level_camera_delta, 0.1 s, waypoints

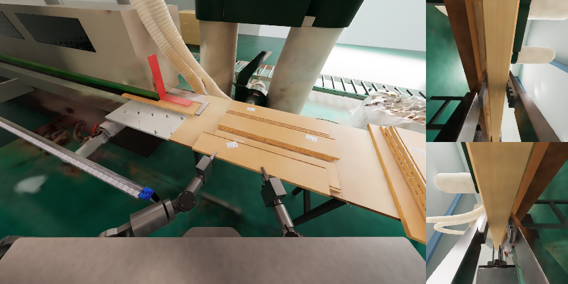R 250 599 346, -14 1 99, 1 100 -1, 18. L 16 601 446, 48 0 88, -1 -100 0, 18. Base. Camera 629, 1 74 67, 100 -1 0

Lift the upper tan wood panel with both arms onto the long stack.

R500479500500501501482 L499479500499499500482 B500500500
